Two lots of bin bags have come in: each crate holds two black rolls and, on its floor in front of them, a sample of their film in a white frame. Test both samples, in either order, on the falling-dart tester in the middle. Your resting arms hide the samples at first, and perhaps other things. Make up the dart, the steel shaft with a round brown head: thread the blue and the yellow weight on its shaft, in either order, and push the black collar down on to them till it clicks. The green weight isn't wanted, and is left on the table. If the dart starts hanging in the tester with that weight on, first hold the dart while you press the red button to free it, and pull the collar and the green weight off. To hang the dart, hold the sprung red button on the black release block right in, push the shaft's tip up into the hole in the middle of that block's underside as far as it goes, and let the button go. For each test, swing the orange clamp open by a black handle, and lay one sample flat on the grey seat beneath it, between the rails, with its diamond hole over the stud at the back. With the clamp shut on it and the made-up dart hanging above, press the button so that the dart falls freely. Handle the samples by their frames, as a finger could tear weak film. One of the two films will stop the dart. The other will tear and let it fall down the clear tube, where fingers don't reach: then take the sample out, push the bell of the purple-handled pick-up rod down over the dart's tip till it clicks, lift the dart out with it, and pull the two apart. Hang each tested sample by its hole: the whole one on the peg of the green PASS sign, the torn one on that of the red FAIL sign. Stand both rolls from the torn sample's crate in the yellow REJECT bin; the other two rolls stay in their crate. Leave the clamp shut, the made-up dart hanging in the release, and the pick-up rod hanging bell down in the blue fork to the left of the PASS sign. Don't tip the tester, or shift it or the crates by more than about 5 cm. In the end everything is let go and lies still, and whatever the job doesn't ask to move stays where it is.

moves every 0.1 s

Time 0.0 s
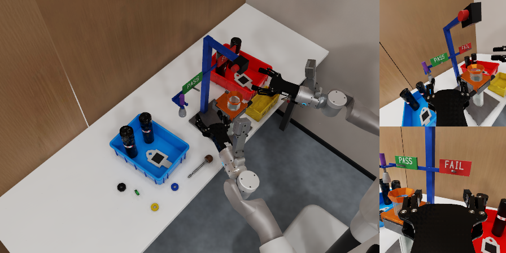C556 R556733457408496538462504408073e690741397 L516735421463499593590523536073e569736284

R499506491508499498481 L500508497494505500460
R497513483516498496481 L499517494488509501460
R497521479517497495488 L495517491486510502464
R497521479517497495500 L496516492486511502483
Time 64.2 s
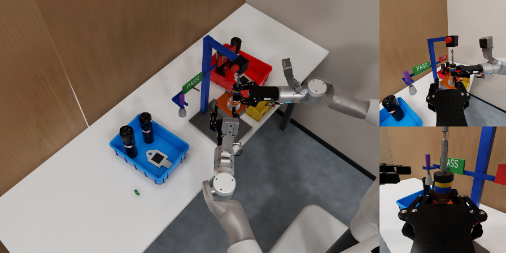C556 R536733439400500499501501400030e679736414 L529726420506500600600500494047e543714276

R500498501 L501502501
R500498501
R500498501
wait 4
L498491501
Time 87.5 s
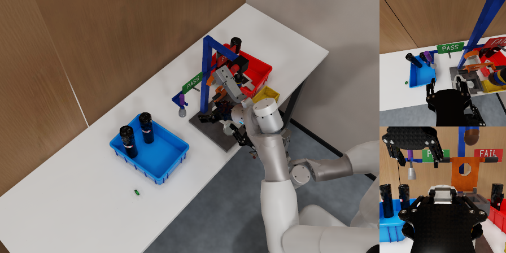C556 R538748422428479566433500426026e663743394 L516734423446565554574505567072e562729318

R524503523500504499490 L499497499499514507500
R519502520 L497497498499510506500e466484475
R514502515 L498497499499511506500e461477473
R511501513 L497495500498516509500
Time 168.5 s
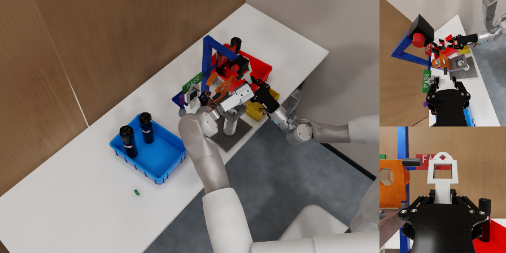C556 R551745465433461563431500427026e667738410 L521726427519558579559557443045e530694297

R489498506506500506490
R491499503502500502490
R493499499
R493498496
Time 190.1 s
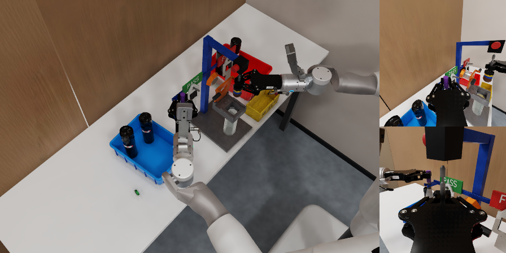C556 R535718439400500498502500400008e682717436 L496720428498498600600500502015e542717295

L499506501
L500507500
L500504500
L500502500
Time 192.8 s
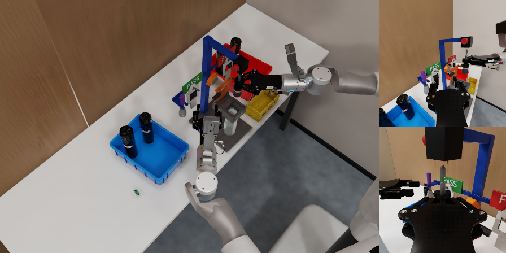C556 R535718439400500498502500400008e682717436 L516724420503499600600500497048e546719281

L524503499499502500500
L520503499
L515502500
L510502500
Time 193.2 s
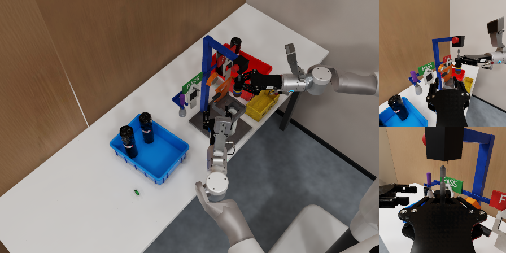C556 R535718439400500498502500400008e682717436 L524725420505500600600500495048e548720278

L508501499
L508501499500501500500
L508501500
L507501500
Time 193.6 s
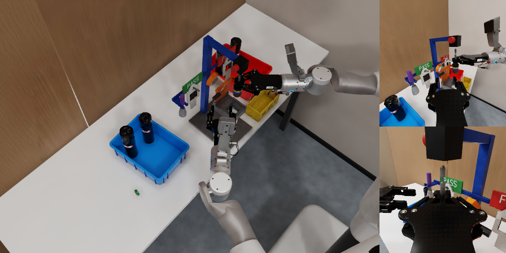C556 R535718439400500498502500400008e682717436 L527726420506499600600500494048e548721278

L508500500
L508501500499501500500
L506501500
L502500499
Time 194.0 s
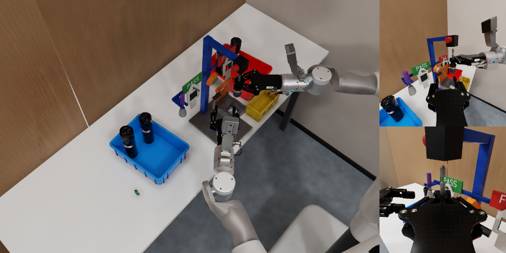C556 R535718439400500498502500400008e682717436 L530726420507500600600500493048e549721277

hold
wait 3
L497491501
L494483503
L489469505
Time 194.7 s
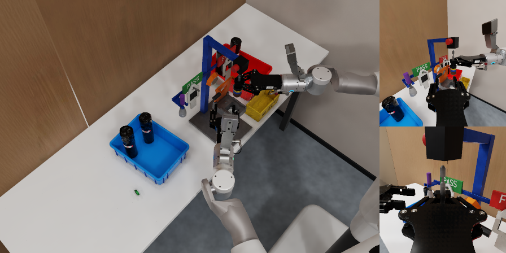C556 R535718439400500498502500400008e682717436 L529724420507501600600499493048e548720277

L487462505
L487463505
L488463505
L488462506
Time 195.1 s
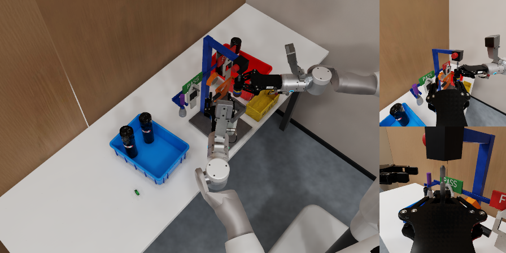C556 R535718439400500498502500400008e682717436 L524710423507502600600499493048e544717280

L488463506
R498497501500500501493 L494467512
R497493501500500502493 L499471518
R498491501 L507478522
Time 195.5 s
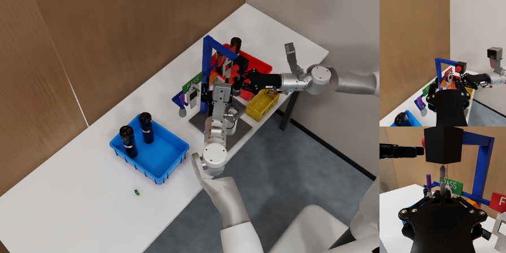C556 R534717439400499498502500400008e681717436 L522699428506501600600500494048e541715286

R500491500 L512487522
R500492500 L514494519
R500491500 L513496515
R500488500 L507497508
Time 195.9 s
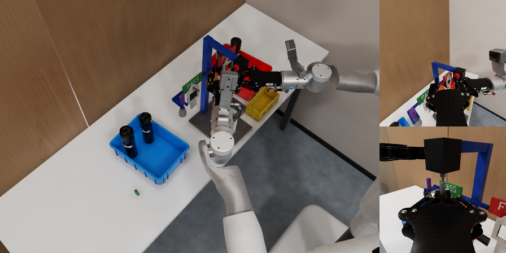C556 R534715439400499498502500400008e681716436 L526697434506501600600500494048e541715292

R501485500 L504497503
R501483500 L502498501
R500484500 L502498501
R500488500 L502498501
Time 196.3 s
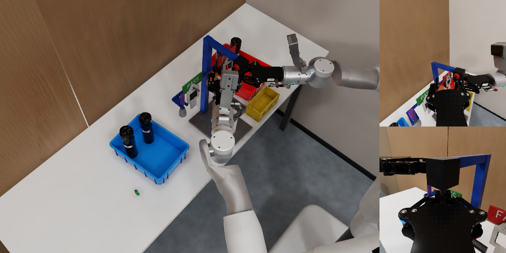C556 R534709439400499498502500400008e681715437 L527697435506501600600500494048e541715292

R501491500 L502498501
R501496500 L502498501
R500498500 L501498501
L496498496
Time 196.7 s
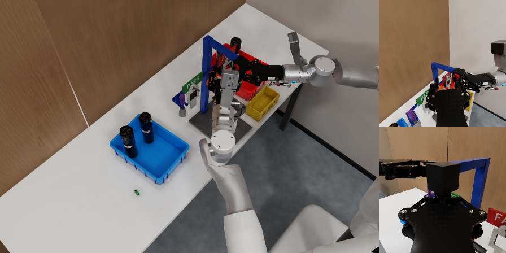C556 R534707439400499498502500400008e681714438 L527697435506501600600500494048e541715292

L493499492
L490500491
L493501494
L494501495
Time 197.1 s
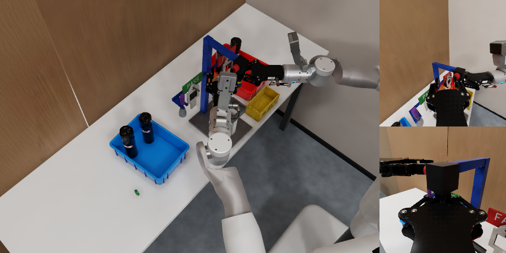C556 R534707439400499498502500400008e681714438 L525696432507500600600501493048e541715290

L492501494
L491501493
L491502493
L491502493
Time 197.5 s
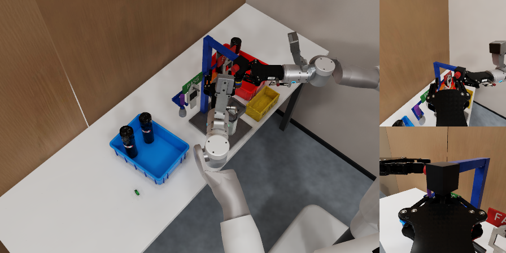C556 R534707439400499498502500400008e681714438 L524696430508500600600501492048e540714289

L492502495
L494502497
L496502498
L496502498
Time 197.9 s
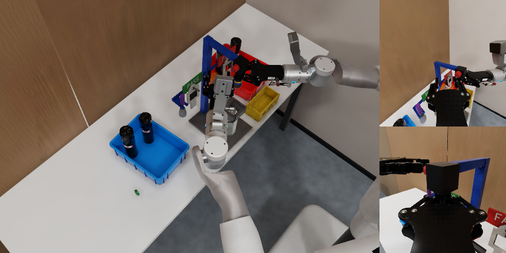C556 R534707439400499498502500400008e681714438 L523696430507500600600501493048e540714288

L496501498
L497501499
hold
hold
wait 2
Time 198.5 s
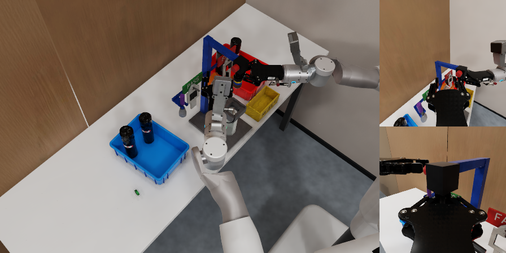C556 R534707439400499498502500400008e681714438 L522697429507500600600500493048e540714288

R500499500500500501540 L500508500497503506500
R500499500500500501540 L500517499493507513500
R500502500500500499540 L498519499491508516500
R500504501500500499534 L497517500492507517500
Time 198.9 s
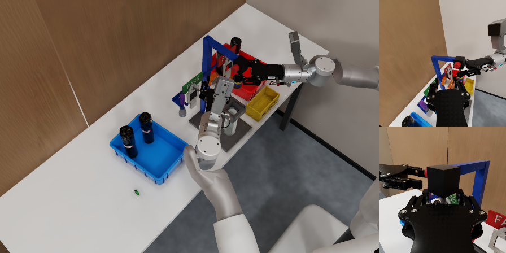C556 R534706439400498498502500400054e682714438 L522704429515512598597516483048e537709288

R512503501499500500521 L498516500492507517500
R524503501499500500510 L499517500491507516500
R529511509500503498500 L498515500492507515500
R528517516499506496500 L498513500493507514500
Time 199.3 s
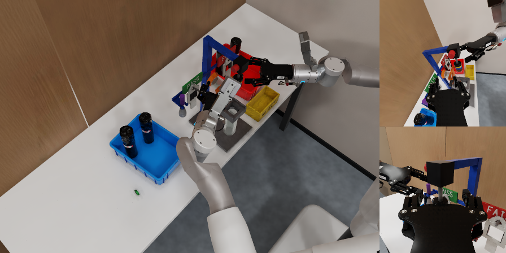C556 R543708442400499501499500400069e689712438 L522712428521528594589534470048e534704291

R522517516498505496500 L498510501495505511500
R515519518498506496500 L499509501496504509500
R511524524498508495500 L501511501495505510500
R510527527498509494500 L501511501494505511500
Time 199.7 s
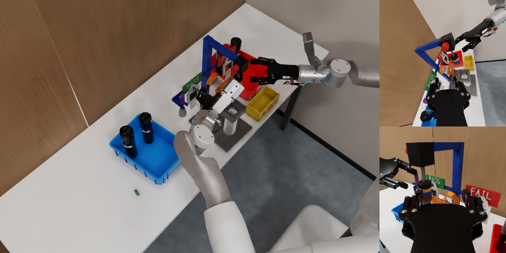C556 R549715450401504510489497401069e695711437 L521717428522538590581544461048e532701293

R507519520499507495500 L501505501497503507500
R507519520498507495500 L501505501497503507500
R508523525498508495500 L500511500495505509500
R510528529498509494500 L500510501495506510500
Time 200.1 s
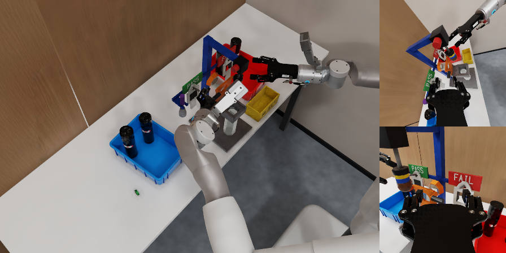C556 R552723459403511521479496402069e696711436 L521721428522546586573550454048e531698295

R507520520498507495500 L500506502497503507500
R504520519498507495500 L501506503497503507500
R503524524498508495500 L501510502495504509500
R503528528498510494500 L502511503495505509500
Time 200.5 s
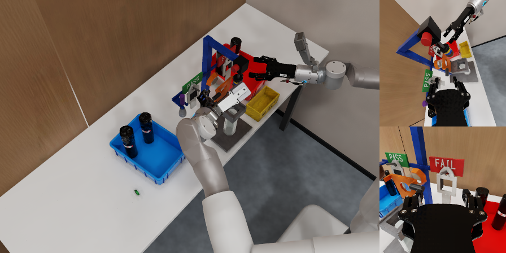C556 R553732468407519531467495406069e695712436 L521725428521554582565555447048e530696297

R502518518499506496500 L502506503497503506500
R498517516499506497500 L503506507499502503500
R496523523498508495500e484513495 L503508510499502503500
R494528526497509494500 L504511512498502503500
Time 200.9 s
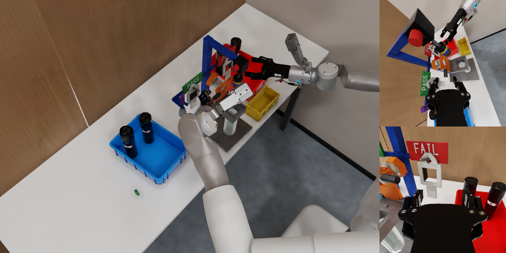C556 R552740476412525540458496409069e690716435 L522729430520557580560557444048e530696301

R497517518498507497500 L503506508
R494517517499506496500 L503505509
R490522522498508495500 L503508513
R488526525498509494500 L506510516
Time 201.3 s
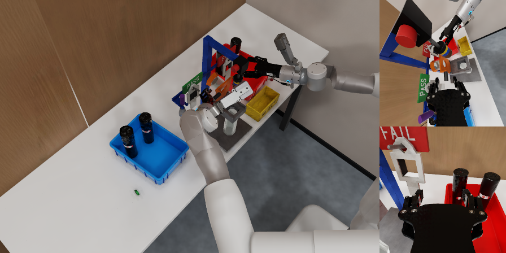C556 R549748484418531549448496415069e682719434 L523732435520558579560557443048e531696305

R492517516499506496500 L504506511
R492517516498506496500 L502502505
R491520519498507496500
R491519518499507496500
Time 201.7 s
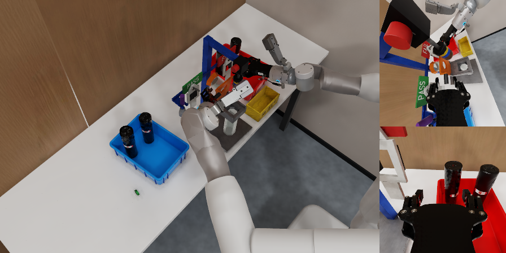C556 R545755491425536555440498420069e673721433 L523733436520558579560557443048e532697307

R493516515499506496500
R495513512499504497500
R496510510499504498500
R497509508499503498500
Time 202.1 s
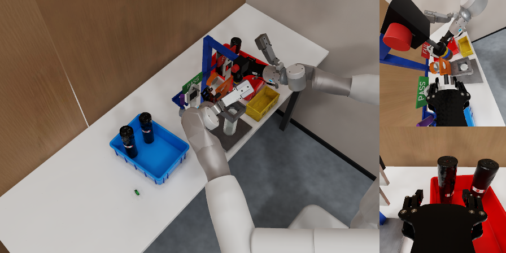C556 R543759496430540559435499424069e666722432 L523733437520558579559557443048e532697307

R497507506500502498500
R499507506500502498500
R499507505499502498500
R499507506499502498500
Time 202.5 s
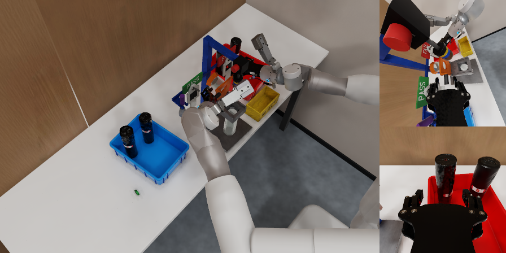C556 R542761498432541560433499425069e663722431 L523733437520558579559557443048e532697307

R498507506500502498500
R499506504
R500503501
R501501501
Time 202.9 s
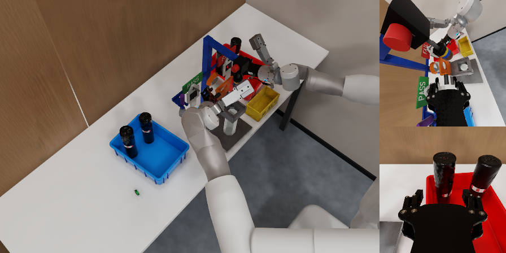C556 R541763499433542561433500426069e661721431 L523733437520558579559557443048e532697307

hold
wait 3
R495501506 L500500500500500500468
R488501512499501500500 L500499500500500500468
R479499519 L500499500500500500479
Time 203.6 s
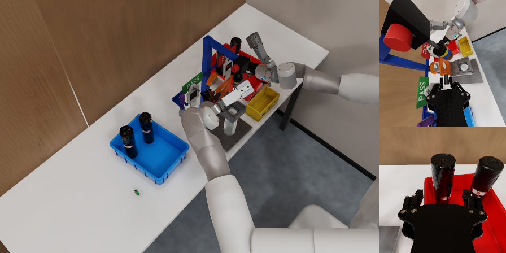C556 R538764502434543561432500427069e656720431 L523733437520558579559557443019e532697307

R474498523 L501500499500500500495
R479498520 L501500499
R485498514 L500500499
R493499507 L504502495503500504500
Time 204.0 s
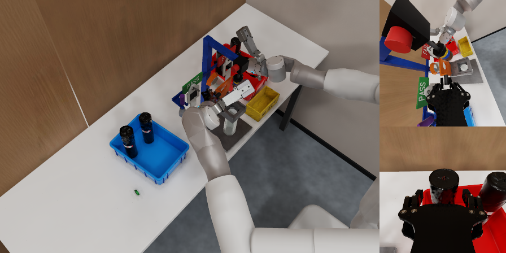C556 R531763509434543562432500427069e644715430 L524733437519557580558559444017e532697306

R498499502 L509504490507500507500
L514510486509500509500
L516516484509500510500
L518522483509501510500
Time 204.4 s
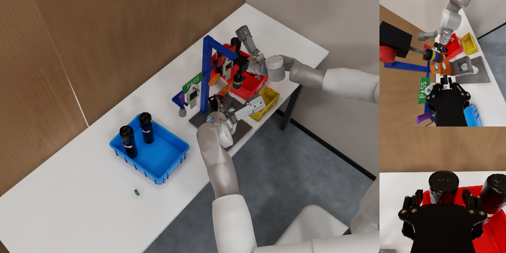C556 R531763509434543562432500427069e643714430 L527733433510546588548575455017e532701295

L517525484510501511500
L516529485510501511500
L515531486509501510500
L512532488509501510500
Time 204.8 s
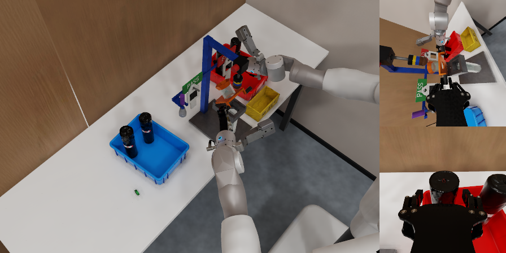C556 R530763509434543562432500427069e643714430 L532741429503531595533589469017e536706287

L510531491509500510500
L506523493505500506500
L505521496504500504500
L502516499506500506500
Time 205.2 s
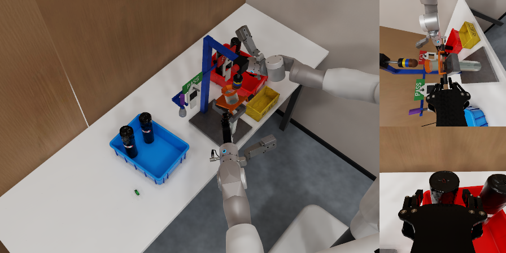C556 R530763509434543562432500427069e643714430 L533748427500521598522595480017e538711285

L504520498504500505500
L503515498502500502500
L502512499502500502500
L501510500502501503500
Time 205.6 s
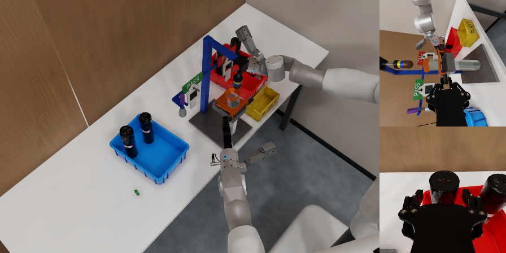C556 R530763509434543562432500427069e643714430 L533752427499516599517597485017e540713286

L502512500501501502500
L501511500502500502500
L501511500502500502500
L502511499501500501500
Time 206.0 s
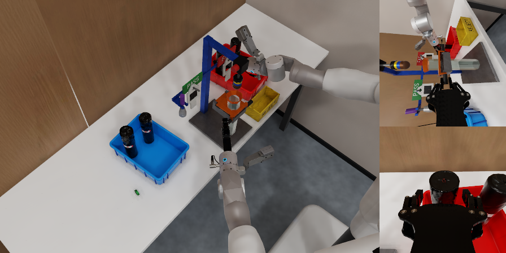C556 R530763509434543562432500427069e643714430 L533755427499512599513598488017e541715288

L502508499
L502505499
L502503499
L502503499
L502503499
L502503499
L502503499
L502503499
L502503499
L502503499
L502502499
L502502499
L502502500
L501502500
L501502499
L502502499
L502502500
L501502500
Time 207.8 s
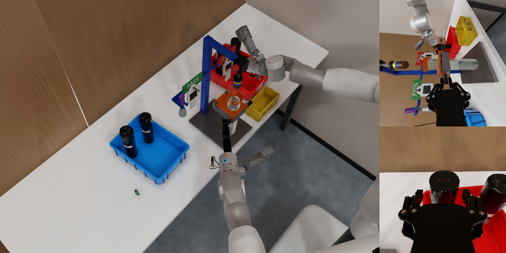C556 R530763509434543562432500427069e643714430 L533756427498512599513599489017e541715288

R500500500500500500460 L501502499500500500529
R500500500500500500460 L501502500500500500529
R500500500500500500460 L499499501500500500518
R500500500500500500460 L497494502
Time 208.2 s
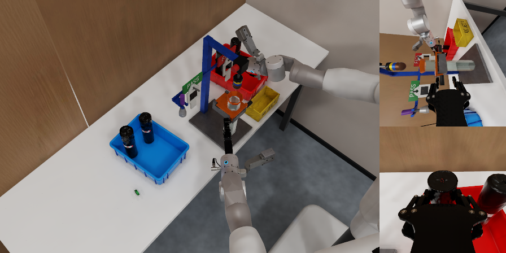C556 R530763509434543562432500427042e643714430 L534759427499513599513598487044e542716288

R500500500500500500460 L496494502
R500500500500500500460 L497495501
L498497501
L498498500
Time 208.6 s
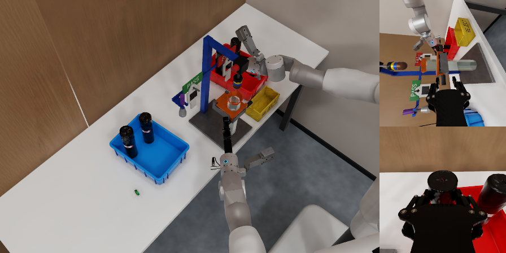C556 R530763509434543562432500427042e643714430 L534758427499513599513598488044e542716288

hold
L500498489
L501497479
R500492500 L502498472500499496500
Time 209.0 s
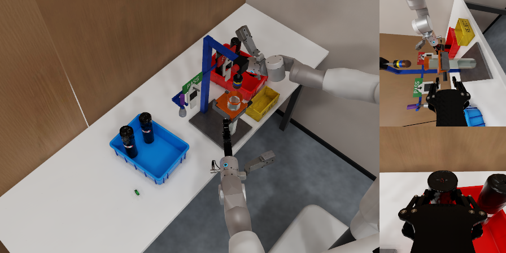C556 R531763509434543562432500427042e643714430 L533756422499512599514598488044e541714284

R500483500 L504497471500499492500
R499470501 L507496482499498489500
R498462500 L508496494499497486500
R497466501 L509496500500498489500
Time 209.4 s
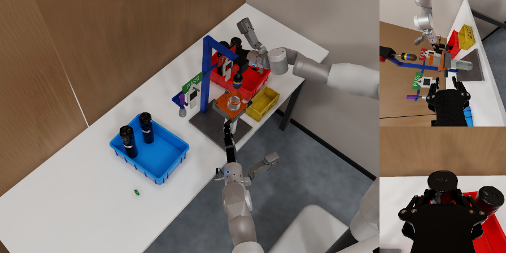C556 R531754509434544561432500427042e647713433 L535753417497512599530595489044e542712277

R500466496501499502490 L508496500500498487500
R505465492501498501490 L509495500500497483500
R514474484501496501490 L510494500500498484500
R521487477500494501490 L510496500500498485500
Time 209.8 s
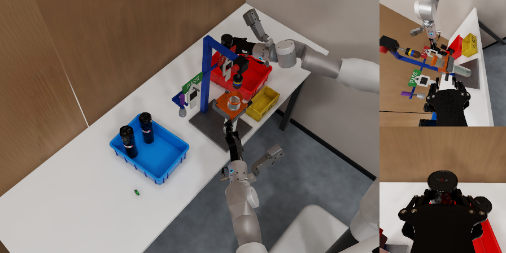C556 R535743504431542559435500424042e656714436 L538750417496513599551586491044e543713276

R521497477500495500490 L507496500500498488500
R521498477501495500490 L508497500500498489500
R522498474500494500490 L508496500500498488500
R524499474500494500490 L509497500500498488500
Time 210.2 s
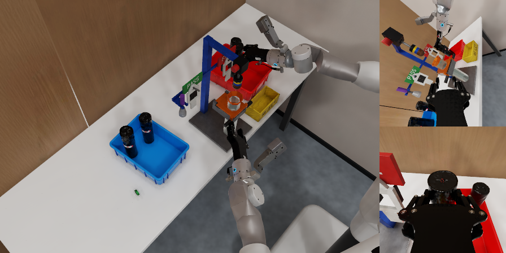C556 R544743495427543553441500419042e670716437 L540748417495513599565575494044e544714275

R524499474500494500490e535506495 L508496501500498488500
R524500472500494500490e535505494 L509496501500499487500
R523500472500494501490 L509496501500499488500
R521500471500493501490 L509496501500498488500
